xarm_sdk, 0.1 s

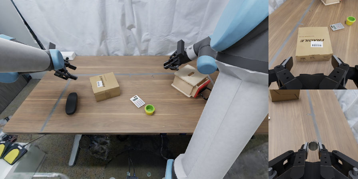R 664 -180 157, 38 59 -71, 92 -19 34, 22. L 551 344 192, 25 -66 -71, -93 -36 0, 85. Camera 10 24 622, 69 0 -72, -1 -100 -1
right.set_servo_cartesian([664.0, -180.5, 156.6, 154.8, -38.1, 94.5])
right.set_gripper_position(216)
left.set_servo_cartesian([550.8, 343.6, 192.4, 179.8, -45.0, -68.6])
left.set_gripper_position(849)

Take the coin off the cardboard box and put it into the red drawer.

right.set_servo_cartesian([654.9, -253.9, 172.2, 160.6, -49.9, 74.0])
right.set_gripper_position(2)
